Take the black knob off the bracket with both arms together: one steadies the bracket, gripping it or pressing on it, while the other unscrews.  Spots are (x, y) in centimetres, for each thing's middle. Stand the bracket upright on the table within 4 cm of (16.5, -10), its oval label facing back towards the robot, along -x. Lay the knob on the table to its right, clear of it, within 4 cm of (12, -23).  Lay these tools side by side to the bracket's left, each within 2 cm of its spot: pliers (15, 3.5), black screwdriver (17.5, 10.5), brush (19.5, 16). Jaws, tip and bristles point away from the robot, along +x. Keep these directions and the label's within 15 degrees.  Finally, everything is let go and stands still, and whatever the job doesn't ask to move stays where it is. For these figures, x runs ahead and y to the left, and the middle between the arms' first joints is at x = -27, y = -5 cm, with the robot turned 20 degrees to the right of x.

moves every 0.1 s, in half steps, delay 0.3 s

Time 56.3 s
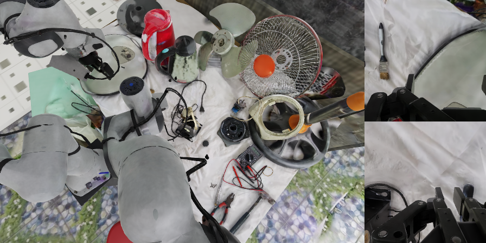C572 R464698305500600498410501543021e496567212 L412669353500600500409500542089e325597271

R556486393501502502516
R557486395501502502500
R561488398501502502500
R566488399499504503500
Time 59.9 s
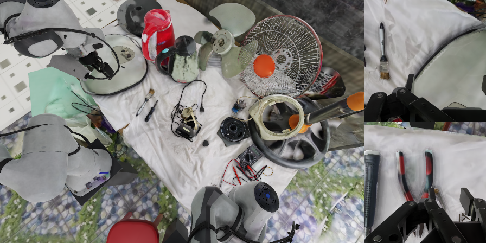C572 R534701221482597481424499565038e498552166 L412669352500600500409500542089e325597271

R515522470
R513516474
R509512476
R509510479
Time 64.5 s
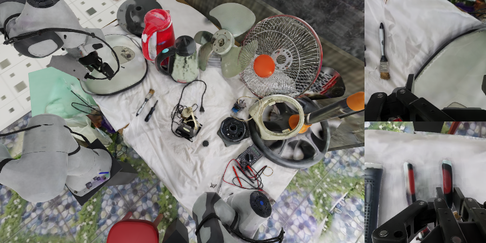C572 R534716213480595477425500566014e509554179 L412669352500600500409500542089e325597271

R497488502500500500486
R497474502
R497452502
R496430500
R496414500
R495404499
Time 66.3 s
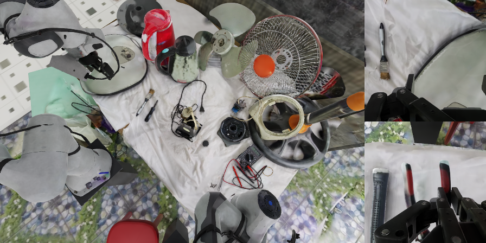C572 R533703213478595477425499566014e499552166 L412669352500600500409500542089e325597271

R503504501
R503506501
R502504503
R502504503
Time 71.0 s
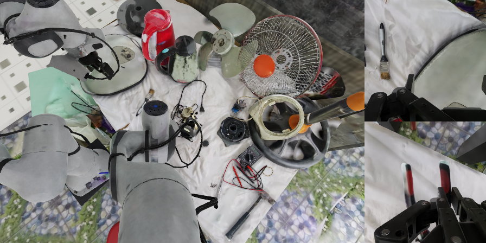C572 R467702276489596473407500536014e498562205 L412669352501600500409501542089e325597271

R490514594
R500514595
R509514594495498499490
R512514597495498499490
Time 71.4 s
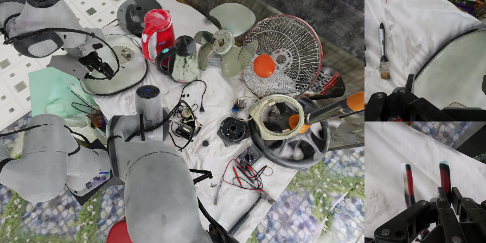C572 R463703289489596473406499534014e498569215 L412669352501600500409501542089e325597271

R513516594
R511520591
R507532568
R503544545
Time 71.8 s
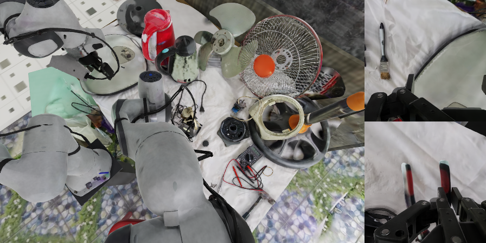C572 R464705304489596473406499534014e499577224 L412669352501600500409501542089e325597271

R500548521
R500544507
R499532503
R500522504
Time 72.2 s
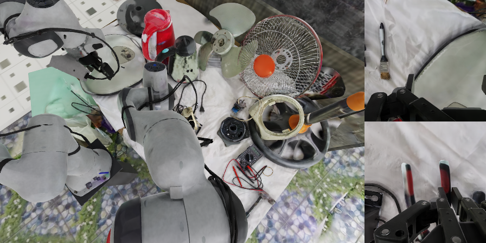C572 R465711312489595472406499535014e499584230 L412669352501600500409501542089e325597271

R501512506
R501504506
R503504505
R502504503
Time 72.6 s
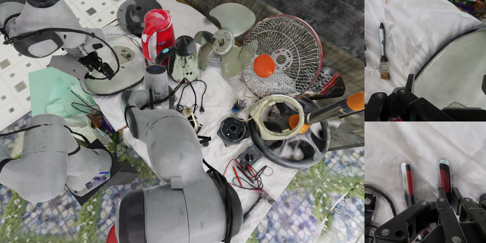C572 R465715312489595471406500534014e499588233 L412669352501600500409501542089e325597271

R502504503
R502504503
R501504502500498500515
R501502502499498503515
R500502500499498503515
R500502500499498503505
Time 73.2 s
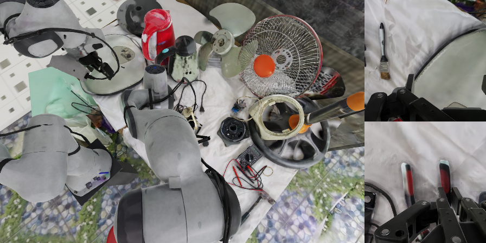C572 R465715312490595471406501534014e498588233 L412669352501600500409501542089e325597271

R499480498
R498460497
R496432493500502500500
R496408486502502499500
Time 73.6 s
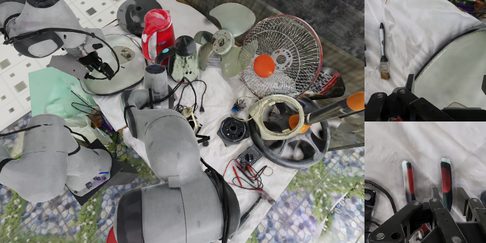C572 R466716313490595471406500533028e498588233 L412669352501600500409501542089e325597271

R492392475508504498540
R491384464513508495540
R488388447518510492540
R486394436524514490540
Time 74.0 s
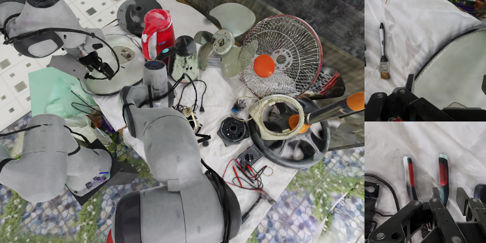C572 R466708316491596474405500532030e498584230 L412669352501600500409501542089e325597271

R488400431528514488531
R490404427530514487518
R497418430527514487505
R503432438523512489500
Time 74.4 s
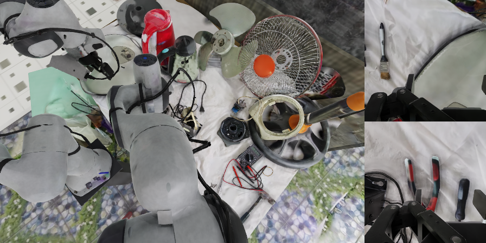C572 R464693314494599486407500536084e496573220 L412669352501600500409501542089e325597271

R508458449516508491500
R512478461509506492500
R512494472504506495500
R509500479502506496500
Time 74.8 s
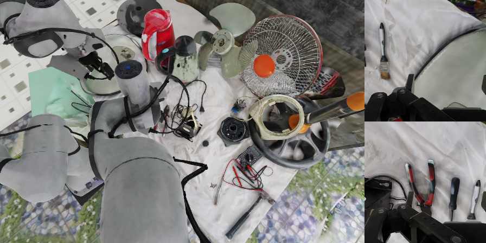C572 R462681308498600498408499539088e494564208 L412669352501600500409501542089e325597271

R508500482502504496500
R508500482
R507498484
R505494485
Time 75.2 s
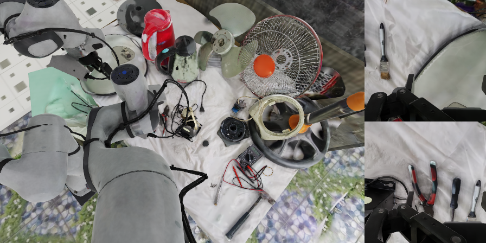C572 R462681307499600499408499540088e494562204 L412669352501600500409501542089e325597271

R504492491
R501492495
hold
hold
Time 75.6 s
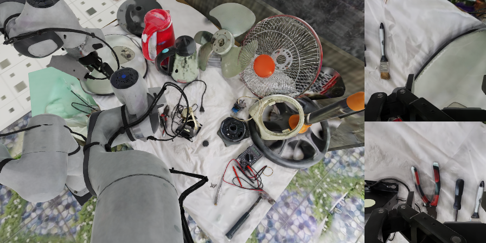C572 R463681305500600500409500541088e494561203 L412669352501600500409501542089e325597271

R499504503
R502504503
R500504504
R500504504
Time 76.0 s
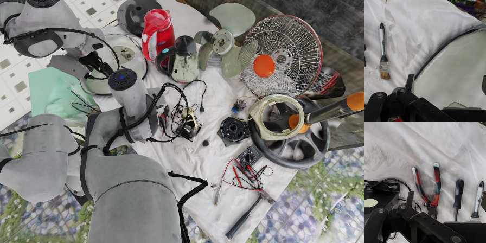C572 R463680304500600500409500541088e493560201 L412669352501600500409501542089e325597271

R498504504
R498504504
R498504504
R498504504
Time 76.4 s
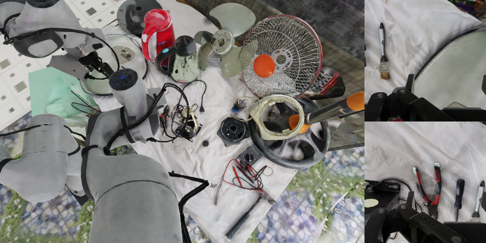C572 R463680304500600500409500541088e494560202 L412669352501600500409501542089e325597271

R498504504
R498502504
R499502505
R499500505
R499498505
R500498504
hold
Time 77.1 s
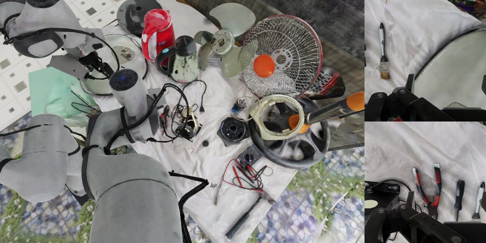C572 R463681304500600500409500541088e494561202 L412669352501600500409501542089e325597271

hold
hold
hold
hold
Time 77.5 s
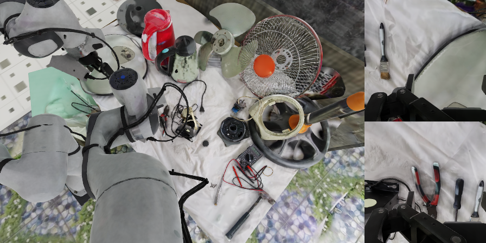C572 R463681305500600500409500541088e494561202 L412669352501600500409501542089e325597271

done
